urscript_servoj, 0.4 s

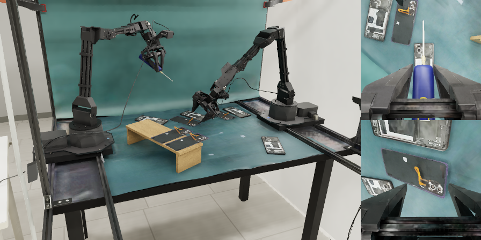R joints -6 15 32 128 -36 7, 134 -72 47, 50 26 -82, -72 -41 -57, 60. L joints 42 13 -16 -23 93 86, 225 101 271, -29 -25 -92, -70 71 3, 27. Camera -1128 477 553, 88 -31 -36, -33 -94 1
servoj([-0.1059, 0.2595, 0.5515, 2.2290, -0.6284, 0.1225]) # right
rq_move(5) # right
servoj([0.7283, 0.2243, -0.2706, -0.3928, 1.6258, 1.4953]) # left
rq_move(143) # left

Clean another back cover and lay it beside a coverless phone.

servoj([-0.0992, 0.2431, 0.5549, 2.3091, -0.6279, 0.0669]) # right
rq_move(0) # right
rq_move(255) # left
